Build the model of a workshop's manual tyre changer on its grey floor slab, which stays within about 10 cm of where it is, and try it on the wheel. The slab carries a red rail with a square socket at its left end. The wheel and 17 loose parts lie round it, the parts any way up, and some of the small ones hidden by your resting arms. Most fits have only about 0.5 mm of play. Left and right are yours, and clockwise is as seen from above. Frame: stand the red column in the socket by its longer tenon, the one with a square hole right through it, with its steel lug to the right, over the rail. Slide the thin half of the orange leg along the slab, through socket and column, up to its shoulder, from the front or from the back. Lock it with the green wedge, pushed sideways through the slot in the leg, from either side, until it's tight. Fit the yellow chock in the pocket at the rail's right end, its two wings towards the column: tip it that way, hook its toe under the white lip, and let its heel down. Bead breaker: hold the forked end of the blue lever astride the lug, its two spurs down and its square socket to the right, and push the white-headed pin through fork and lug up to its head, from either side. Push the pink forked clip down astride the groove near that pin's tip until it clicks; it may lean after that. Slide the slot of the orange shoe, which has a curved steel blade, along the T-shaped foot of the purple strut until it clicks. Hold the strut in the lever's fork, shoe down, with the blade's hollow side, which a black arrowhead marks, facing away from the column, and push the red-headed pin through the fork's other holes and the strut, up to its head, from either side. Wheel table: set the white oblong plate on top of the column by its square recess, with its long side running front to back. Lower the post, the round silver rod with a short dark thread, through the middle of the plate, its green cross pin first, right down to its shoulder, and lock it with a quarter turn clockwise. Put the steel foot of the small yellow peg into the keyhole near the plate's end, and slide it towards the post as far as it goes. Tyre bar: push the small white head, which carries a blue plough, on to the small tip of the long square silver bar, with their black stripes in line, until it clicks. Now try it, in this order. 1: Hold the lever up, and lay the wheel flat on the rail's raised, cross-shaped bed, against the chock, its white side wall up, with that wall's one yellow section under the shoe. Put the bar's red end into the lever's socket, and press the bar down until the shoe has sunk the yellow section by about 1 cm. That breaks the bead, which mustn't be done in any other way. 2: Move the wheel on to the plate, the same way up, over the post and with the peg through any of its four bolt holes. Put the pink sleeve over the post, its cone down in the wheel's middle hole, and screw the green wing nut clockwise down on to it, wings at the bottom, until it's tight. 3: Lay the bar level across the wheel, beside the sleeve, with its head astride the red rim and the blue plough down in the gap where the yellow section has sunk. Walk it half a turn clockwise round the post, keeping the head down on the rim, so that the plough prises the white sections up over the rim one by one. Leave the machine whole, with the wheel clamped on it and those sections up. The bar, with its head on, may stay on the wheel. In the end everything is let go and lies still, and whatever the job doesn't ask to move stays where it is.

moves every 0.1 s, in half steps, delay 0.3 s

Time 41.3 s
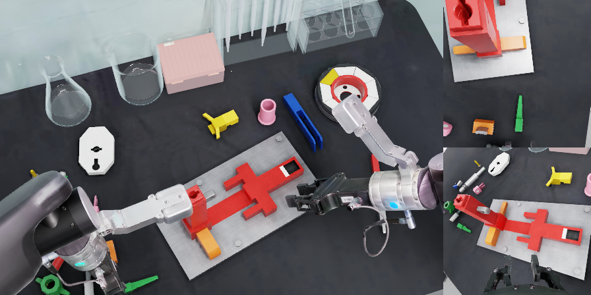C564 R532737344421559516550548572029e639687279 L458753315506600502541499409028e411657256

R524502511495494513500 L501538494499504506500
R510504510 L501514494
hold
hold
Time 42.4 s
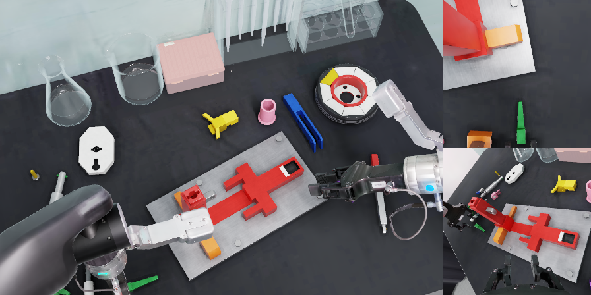C564 R539736348414550511541555573029e641685278 L460764314499600502536502407028e415661261

L502518500
L502510500500500500472
L500504500500500500472e503492507
L500500500500500500484e503490505
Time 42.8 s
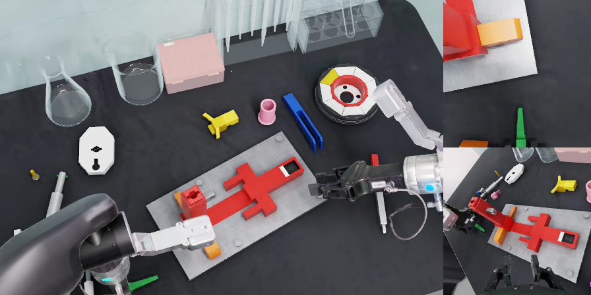C564 R539736348414550511541555573029e641685278 L460768314499600501536501407028e416664262

L500500502500502500488
L500500500500502500488
L500500500500500500488
L500490500
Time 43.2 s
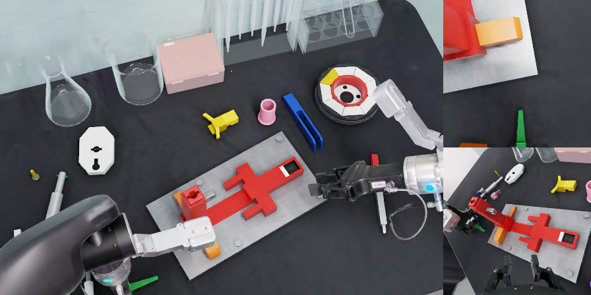C564 R539736348414550511541555573029e641685278 L461769314499600501536501407013e416663263

L500480500
L500448500
L500424500
L499446506
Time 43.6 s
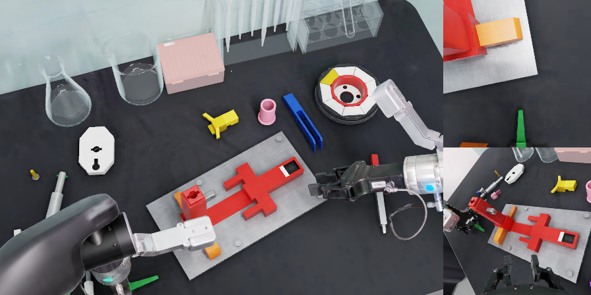C564 R539736348414550511541555573029e641685278 L461767314499600501535501407013e416661263

L499480504
hold
hold
hold
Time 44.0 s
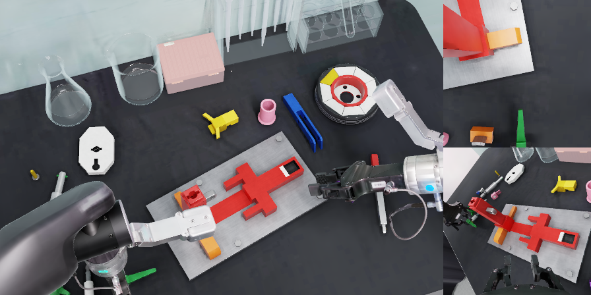C564 R539736348414550511541555573029e641685278 L461758314499600501535502407013e414657262

hold
L503492515
L507488532498496502490
L514498556500492502490
L520512570500492502490
L518518557497492503490
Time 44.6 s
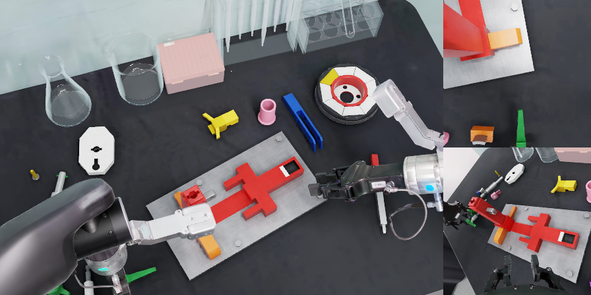C564 R539736348414550511541555573029e641685278 L461757316499600500537500407013e417657264

L520520549498494502490
L521520545498494502490e548504541
L518520541e547502537
L510514537501498504490
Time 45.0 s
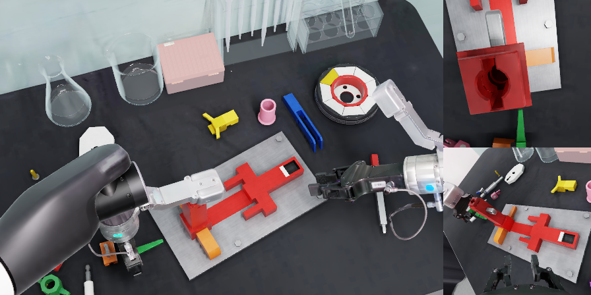C564 R539736348414550511541555573029e641685278 L464759328497600499542500409013e425658273

L509510524
L512512513498498500490
L512514511
L512512511
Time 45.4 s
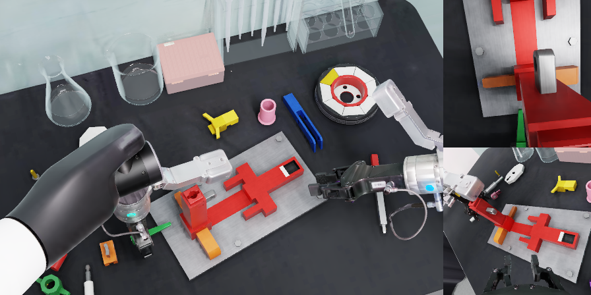C564 R539736348414550511541555573029e641685278 L467762335496600498545500411013e432659278

L513512507
L510512508
L510512508500498500490e520496512
L509508506e518492512
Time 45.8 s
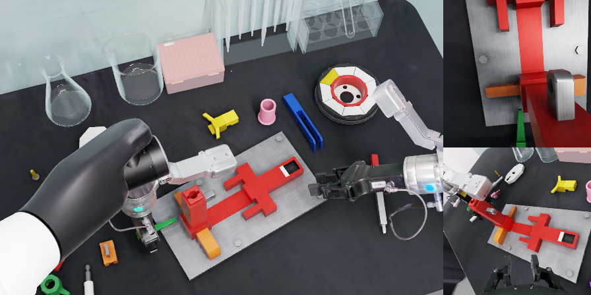C564 R539736348414550511541555573029e641685278 L469764337496600497546500411013e436661280

L500502508
L501500506
hold
hold
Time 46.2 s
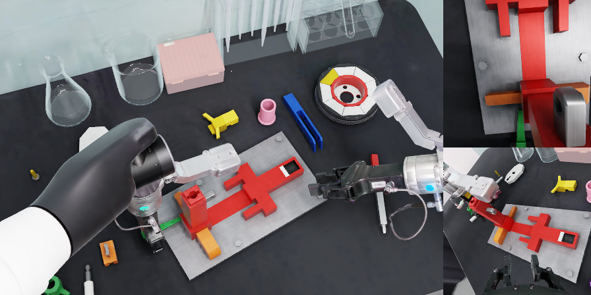C564 R539736348414550511541555573029e641685278 L470766338496600497547499412013e438661282

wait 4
L502500502
L503500503502502500490
L507500504
L511500504
L509500504
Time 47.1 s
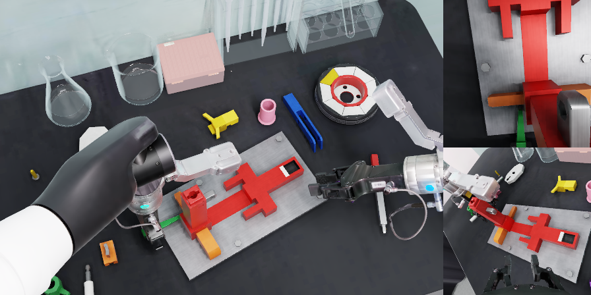C564 R539736348414550511541555573029e641685278 L470766339496600498546500411013e439661282

L506500501
L504500499
L506500499
L506500499e511490506
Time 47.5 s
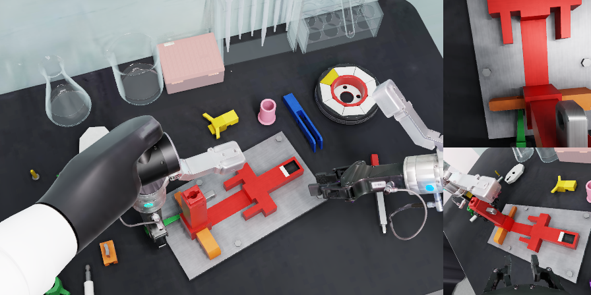C564 R539736348414550511541555573029e641685278 L471766340495600498546501411013e440660283

L506502501e511488506
L501500504
L503500503
L507500504
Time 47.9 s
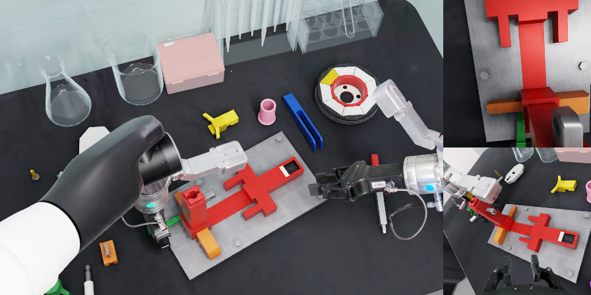C564 R539736348414550511541555573029e641685278 L472766339496600498546500411013e441660283

L509500506
L511500504
L513500505
L513500505
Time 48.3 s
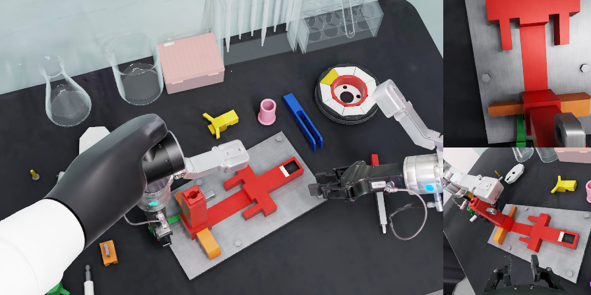C564 R539736348414550511541555573029e641685278 L473766340496600498545501411013e442659284

L513500505
L513500505e517492508
L513500505e519492508
L507500506
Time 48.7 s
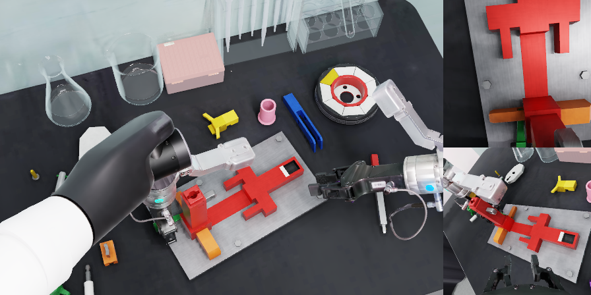C564 R539736348414550511541555573029e641685278 L475766341495600498545500411013e445660285

L505500503
L504500501
L504500501
L506500501
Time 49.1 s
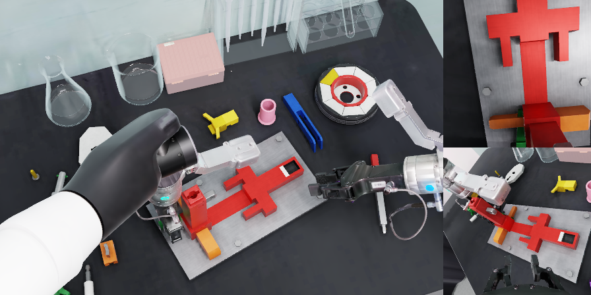C564 R539736348414550511541555573029e641685278 L477766342496600498546500411013e447659286

L505500503
L505500503
L505500503
L505500503
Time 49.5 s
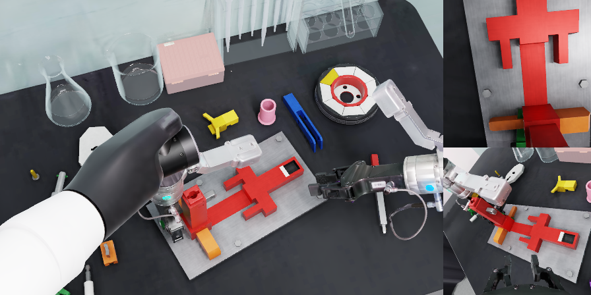C564 R539736348414550511541555573029e641685278 L478766342496600498546500411013e448659286

L500500500
hold
hold
hold
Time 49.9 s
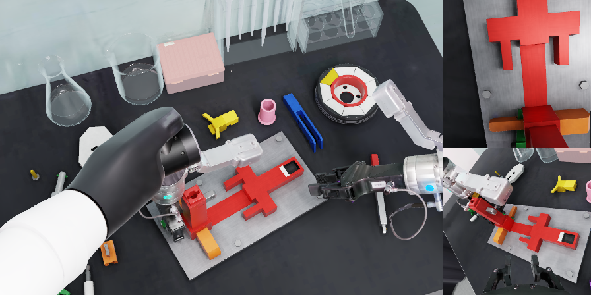C564 R539736348414550511541555573029e641685278 L478766343495600498546500411013e448659286

hold
L500500500500500500514
L500500500500500500508
L500500500500500500506
hold
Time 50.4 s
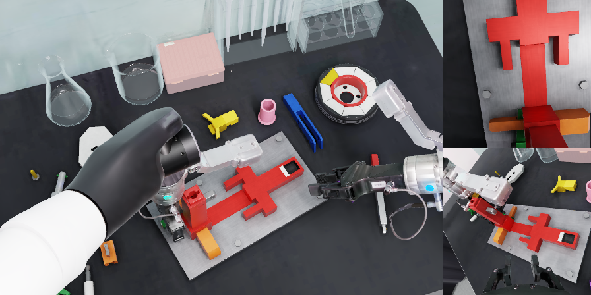C564 R539736348414550511541555573029e641685278 L478766343496600498546500411014e448659286

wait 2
L500492500
L502482500
L502466500
L502456500
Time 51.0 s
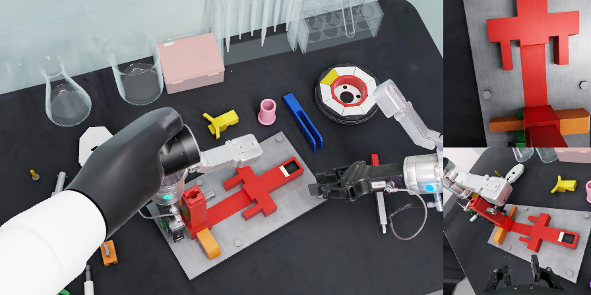C564 R539736348414550511541555573029e641685278 L478766343496600498545500411021e447658286

R492504507498516500485 L493452494501498496500
R483506515496530499485 L483452486504498493500
R456518525490540492490 L460458467517496477500
R460516522491528492500 L471476473514496481500
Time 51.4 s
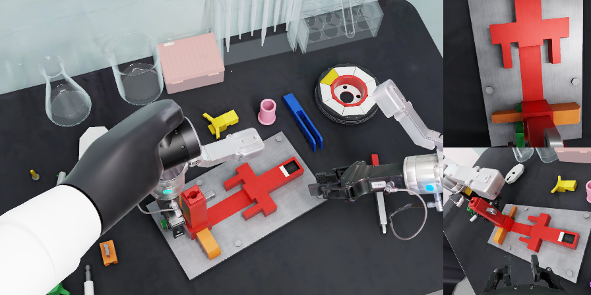C564 R538736350415550516545555570024e640686278 L479758342497600498545500411021e443654284

R442512522490528492500 L459480461514494472500e400490421
R464514525490526490500 L483484476513498478500e436490445
R435510525491522486500 L453488463516492475500
R458514532494518482500 L479492473512498480500
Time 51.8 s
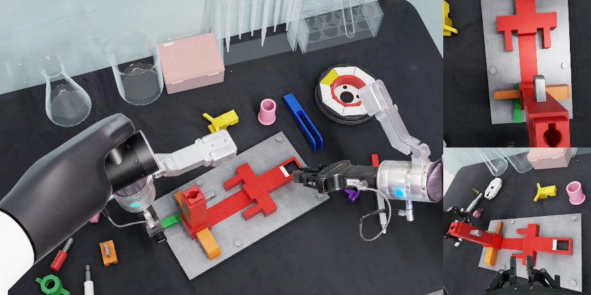C564 R532741357426558534567554551014e636692279 L474752337513599510546503411021e426651273

R429510534490520479500 L455492462514494474500
R460516534492520480500 L481492475512500480500
R425512533496516472500 L455498462513492476500
R426536560495528450500 L459488454525496462500
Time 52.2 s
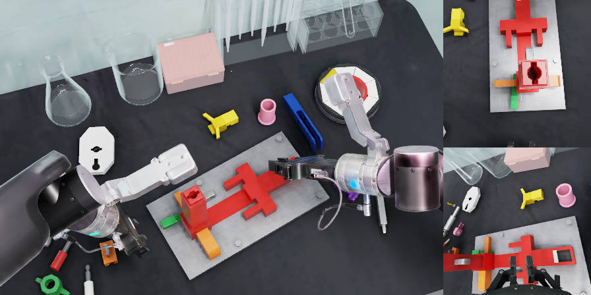C564 R524746364443571541582546535014e621700286 L468749332529593521549504413021e412651258

R394532557499526449500 L439494444526490456500
R403536559504526446500 L448496446524490454500
R435544545504516462500 L463502461518492463500
R456544533502508480500 L471508475514492474500
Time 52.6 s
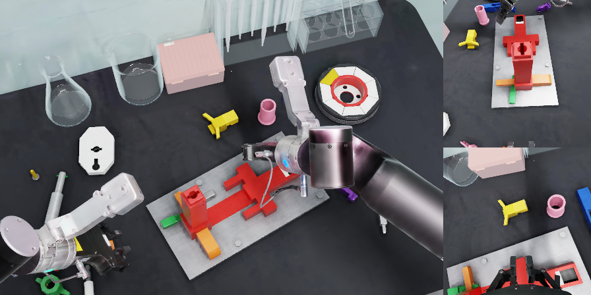C564 R510752374474584547596520518014e595702297 L459746325550578537553507415021e403654239

R493532521500506490500 L488506487507496487500
R497508503 L492510490
L498504498
hold
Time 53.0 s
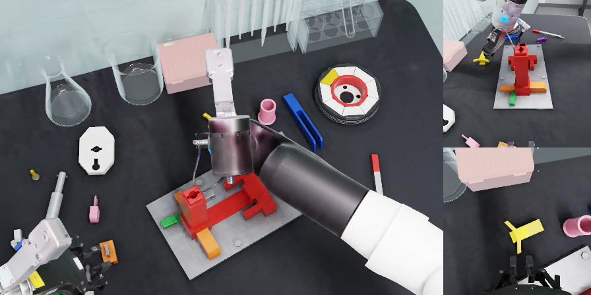C564 R500760381495587550600501510014e569697303 L454746319562562548557505418021e400657226

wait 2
R499518512
R499536522
R500532518
R500520510
R498514508
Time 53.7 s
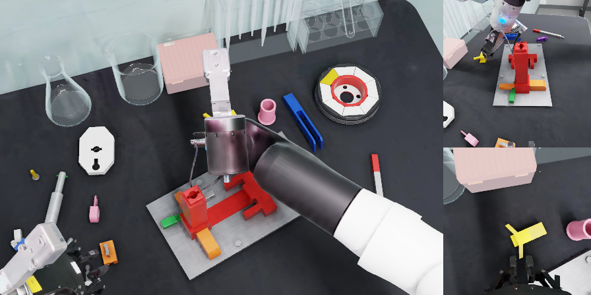C564 R500763383495586550600501510014e567696303 L454746319562562548558505418021e400658226

R498514508
R499508506500500500486
R500500502500500500486
R498498500500500500495
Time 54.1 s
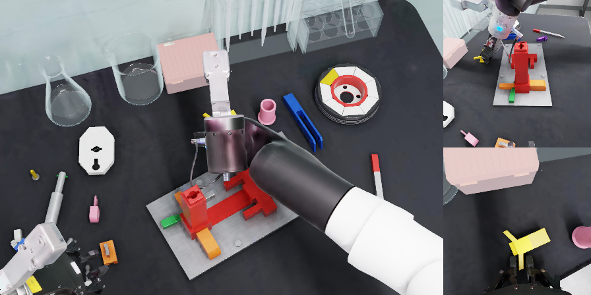C564 R500768386495587550600500509014e563695303 L454746319562562548558505418021e400658226

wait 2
R498490500
R500480500
R500448500e523488515
R500424500e528482520
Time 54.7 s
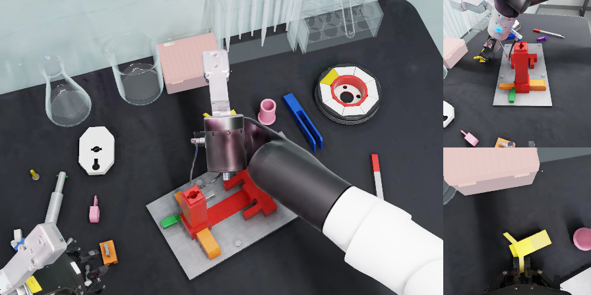C564 R500767386495586550600500509006e563694303 L454746319562562548558505418021e400658226

R498444508
R497482503
hold
hold
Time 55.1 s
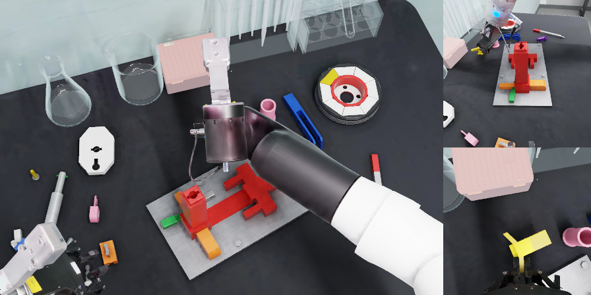C564 R500756386495586550600500509006e566692305 L454746319562562548558505418021e400658226

hold
hold
hold
hold
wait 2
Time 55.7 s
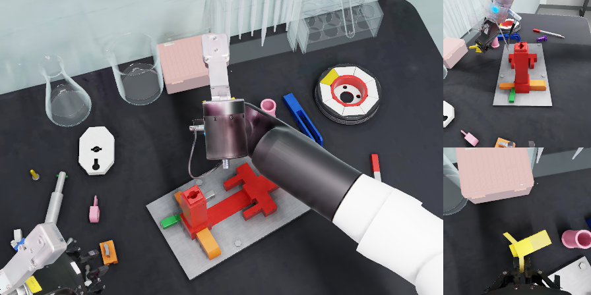C564 R500756386495586550600500509006e567692305 L454746319562562548558505418021e400658226

R503476503504498499496
R509452506507498497496
R514442503528496486496
R516442501548492476496
R514460483553484471496
R523468478552482466496
R530474468549480464496
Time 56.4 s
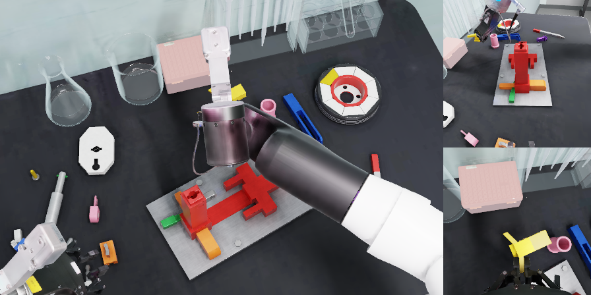C564 R503745387502575566599488511006e572693306 L454746319562562548558505418021e400658226

R533476460545480463496
R547490434533480468496
R561514407518484475496
R569534398495494495496e572586393
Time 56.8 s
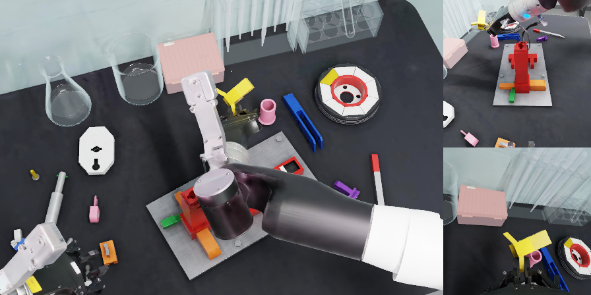C564 R509738383507547588591461513006e580699302 L454746319562562548558505418021e400658226

R565542397477502511496
R561548399462512526496
R556550402454516535496e517556373
R549556406451518538496
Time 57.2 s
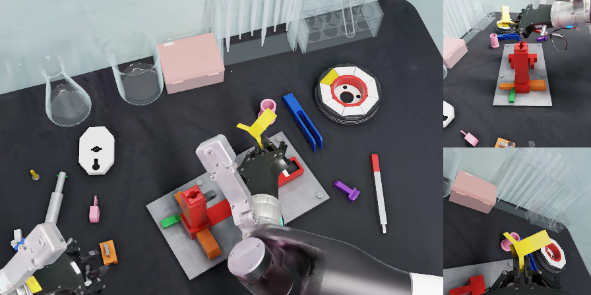C564 R522740364504541591585451518006e593717282 L454746319562562548558505418021e400658226

R546560412449520538496
R542562419449520536496e479524389
R540566419450522534496
R532562437469514520496
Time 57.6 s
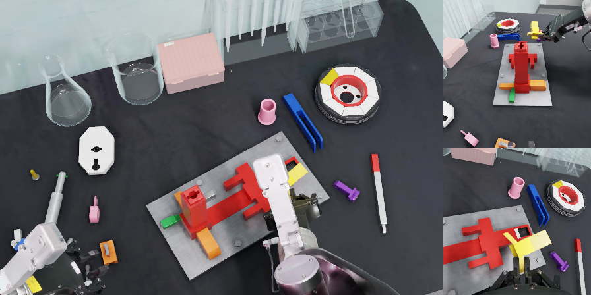C564 R532751345499570571596481520006e597726260 L454746319562562548558505418021e400658226

R523556458488506508496
R513534478
R506512491
hold
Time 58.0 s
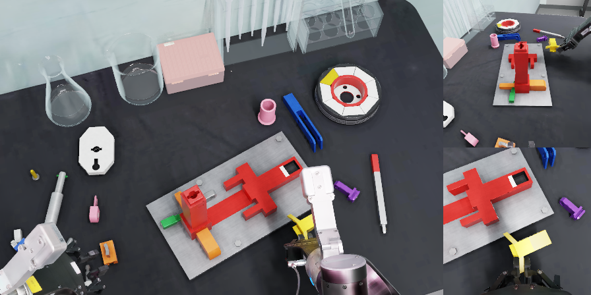C564 R538763332493584553599501513006e595728244 L454746319562562548558505418021e400658226

hold
R498506500
R498512500
R500516498
R502512498
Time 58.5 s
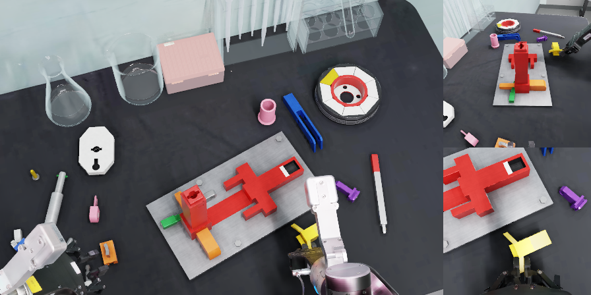C564 R538765331493584553599501512006e598728243 L454746319562562548558505418021e400658226

R500508498e490502490
R500506500e486502489
R498506498
R500506500
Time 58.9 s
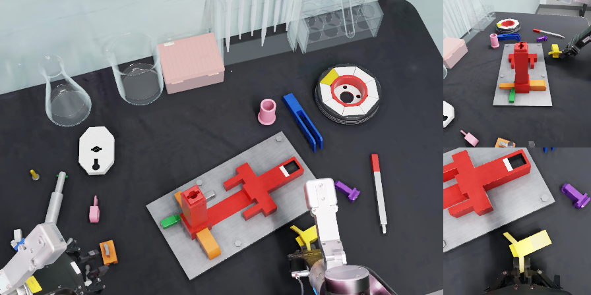C564 R539767331493584553599500513006e599727242 L454746319562562548558505418021e400658226

R500506500
R500506500
R500504500
R500504498
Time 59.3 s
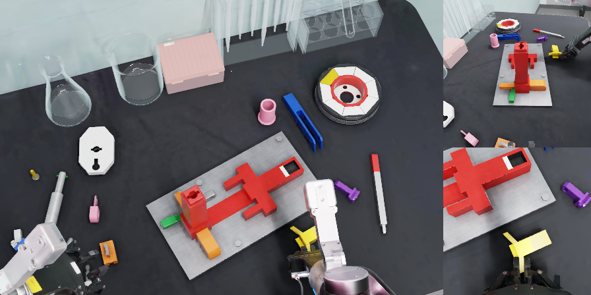C564 R539768331493584553599501513006e598728241 L454746319562562548558505418021e400658226

R500500500
hold
hold
hold
R500500500500500500514
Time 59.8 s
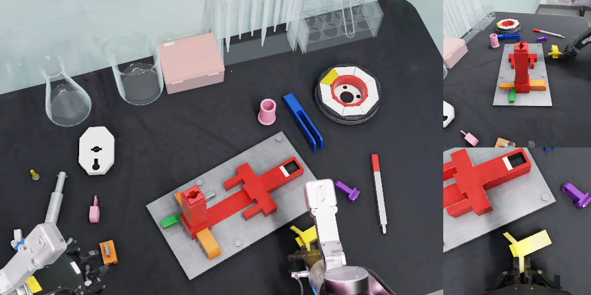C564 R539768331493584553599500513006e598728241 L454746319562562548558505418021e400658226

R500500500500500500506
hold
hold
hold
hold
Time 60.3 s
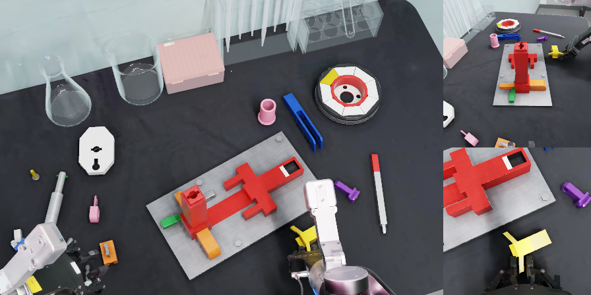C564 R539768331493585553599500513012e598728241 L454746319562562548558505418021e400658226

hold
R499492496
R500484490
R501478486
R501476484
R502474482
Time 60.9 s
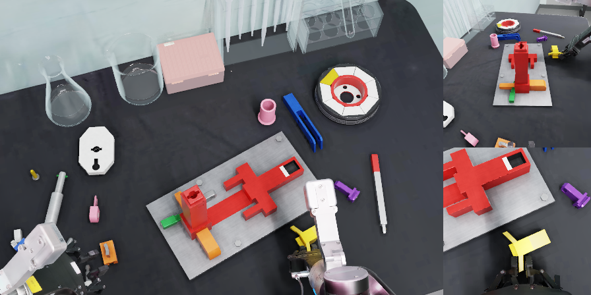C564 R539767330493584553599500513012e597728240 L454746319562562548558505418021e400658226

R500474482
R501484488
R499496496
hold
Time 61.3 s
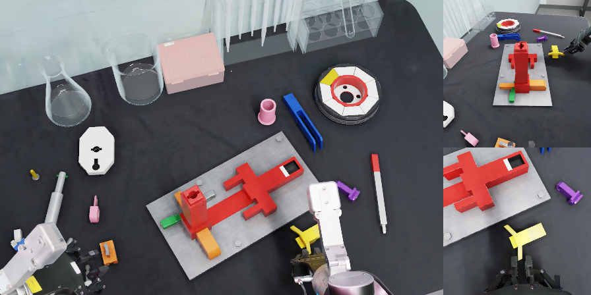C564 R539761327493584553599500513012e596728238 L454746319562562548558505418021e400658226

hold
R504486501500492500500
R508470502498484498500
R512468511499466494500
R510474519497448493500
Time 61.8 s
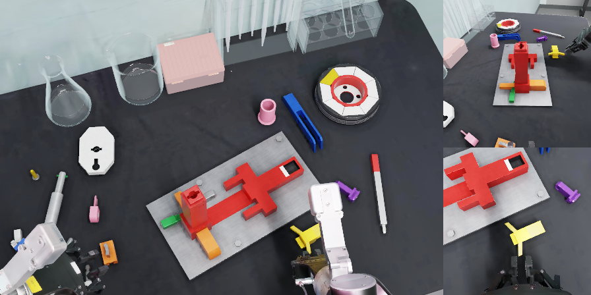C564 R539760326491585552599501515012e598727239 L454746319562562548558505418021e400658226

R521480527498442489523e662430650
R529482537503440484523
R529488535501440484515
R528490533499440485500e597360621
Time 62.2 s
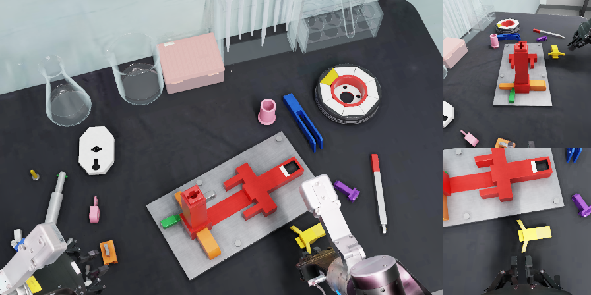C564 R539755327477587543588500548019e612720252 L454746319562562548558505418021e400658226

R529488535501440484500e568360603
R526490532499438485500e543364587
R526490532497434485500e524372577
R529492535497430485500e509384570
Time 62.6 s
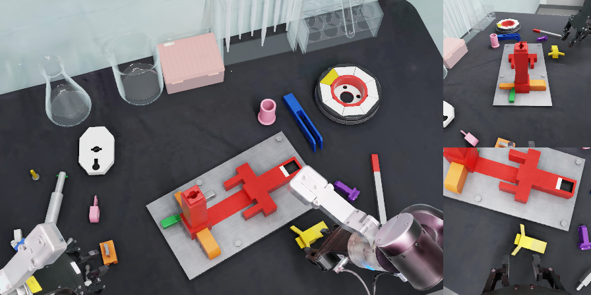C564 R542754331467590530559495580034e632698276 L454746319562562548558505418021e400658226

R533492536498424483500e495400562
R537494535496422481500e483418558
R538498533496422481500e472438553
R532500533498426483500e462456551
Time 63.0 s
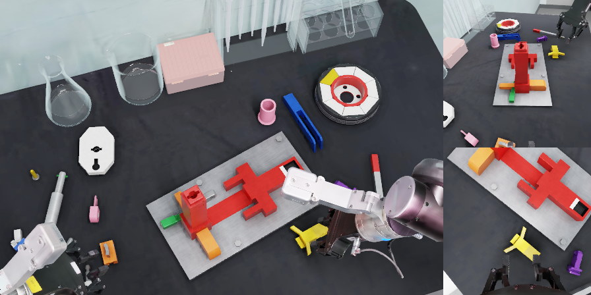C564 R543753334463592514523495597034e635680289 L454746319562562548558505418021e400658226

R519504533499438487500
R511510525496440489500
R506524518498460491500
R501536515499480494500
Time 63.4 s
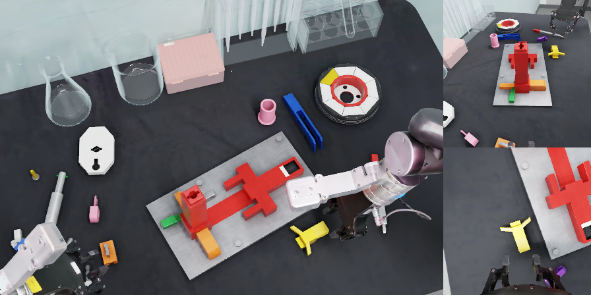C564 R548753339471595493469498595034e629671298 L454746319562562548558505418021e400658226

R501526504498490498500
R500510498
hold
hold
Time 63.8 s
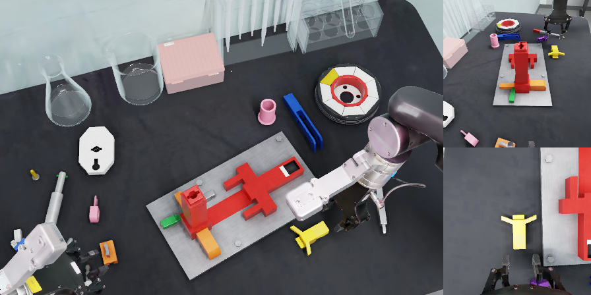C564 R548758342477596486450501587034e623671303 L454746319562562548558505418021e400658226

hold
R499522496
R493542492500500498500
R494538490
R495524493
R498518500
